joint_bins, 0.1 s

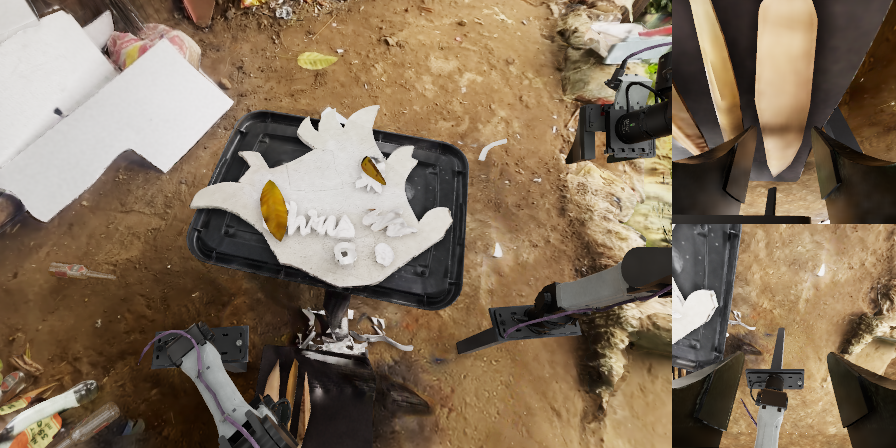R joints -12 86 109 -87 -6 -10, 274 -446 307, 45 1 -89, -1 -100 -2, 87. L joints -141 153 35 35 9 42, -157 277 -244, -19 4 -98, 7 100 3, 58. Camera -137 146 910, 43 -8 -90, -8 -100 5

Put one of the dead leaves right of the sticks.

128 128 128 128 128 128 255 128 122 124 129 129 128 168
